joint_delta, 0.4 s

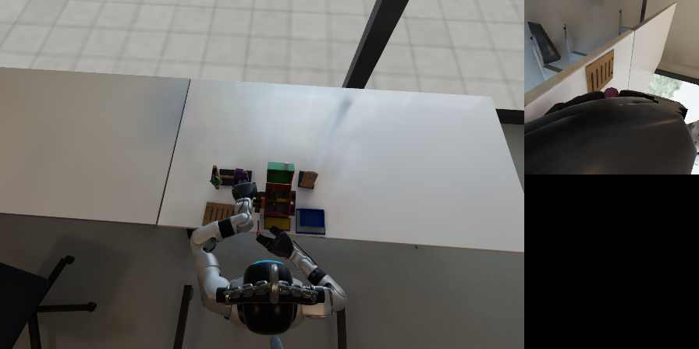R joints -5 -31 43 -6 -74 -10 -54, 210 28 128, 31 84 -45, 0 47 88, 14, tips -29 72 132, -27 91 124, -56 38 53. L joints -67 34 -62 -7 -2 77 -9, 352 54 135, -4 -42 -91, 100 -7 -1, 23, tips 29 67 128, 30 97 124, 58 42 50. Camera 26 15 1137, 40 1 -92, 3 -100 0

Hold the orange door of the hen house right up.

R514510495479464560568486t500500500i500500500m500500500 L523466494536511487523477t499506499i499495498
